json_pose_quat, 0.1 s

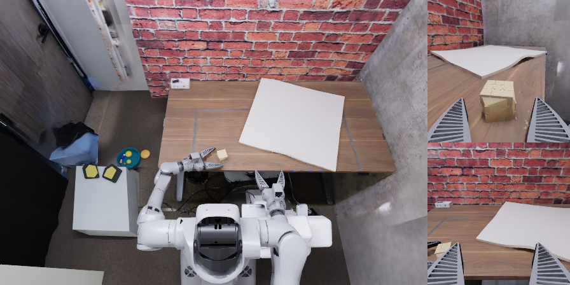R 346 -260 239, 94 0 -34, -1 -100 -1, 119. L 534 -2 37, 37 -89 -26, -92 -39 1, 116. Camera -131 -1 1399, 49 2 -87, 0 -100 -2
{"right": {"position": [0.346, -0.260, 0.239], "rotation": [0.002, -0.819, 0.005, -0.574], "gripper": 0.119}, "left": {"position": [0.534, -0.002, 0.037], "rotation": [0.338, 0.663, -0.437, 0.505], "gripper": 0.116}}

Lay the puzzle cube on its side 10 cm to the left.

{"left": {"position": [0.544, -0.021, 0.034], "rotation": [0.336, 0.661, -0.439, 0.508], "gripper": 0.104}}
